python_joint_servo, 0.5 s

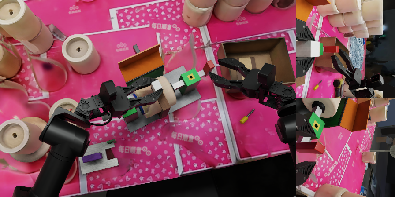R joints 20 -30 -21 -122 -19 34 44, 466 -292 189, 70 54 -47, 61 -79 0, 55. L joints -23 34 -34 -109 26 27 -43, 436 -57 241, 20 -92 -32, -98 -21 0, 32. Camera 213 28 1021, 24 -6 -97, -25 -97 0
right.servo_j([0.353, -0.525, -0.358, -2.121, -0.330, 0.586, 0.765])
right.gripper.move(0.055)
left.servo_j([-0.398, 0.592, -0.590, -1.907, 0.457, 0.480, -0.744])
left.gripper.move(0.032)

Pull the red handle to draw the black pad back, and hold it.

right.servo_j([0.286, -0.520, -0.282, -2.065, -0.305, 0.576, 0.737])
left.gripper.move(0.000)
